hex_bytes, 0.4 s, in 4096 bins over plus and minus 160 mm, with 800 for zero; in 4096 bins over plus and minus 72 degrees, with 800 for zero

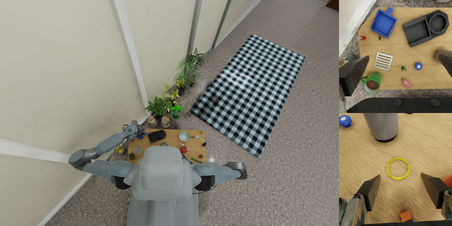R 88 1457 209, -49 71 51, 72 0 69, 65. L -241 1227 353, 4 98 19, 100 -4 -1, 101. Camera 1557, 2 91 42, 100 -2 0

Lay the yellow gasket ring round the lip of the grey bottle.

7F67DE91B8008008005C0800800800800800800000
